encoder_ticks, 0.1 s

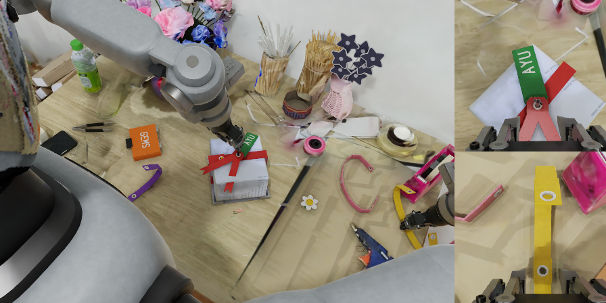R joints 37 52 -135 66 96 -15 -30, 547 -425 14, 18 15 -97, 64 -77 0, 34. L joints 149 56 -103 -116 -159 10 -72, 428 30 182, 34 -6 -94, -17 -99 0, 40. Camera -14 -225 848, 50 31 -81, 52 -85 0
2474,2636,510,2798,3136,1872,1701,34,3745,2691,875,726,243,2160,1233,40

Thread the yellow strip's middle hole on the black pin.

2467,2638,513,2794,3137,1872,1702,33,3745,2691,875,726,243,2160,1233,40
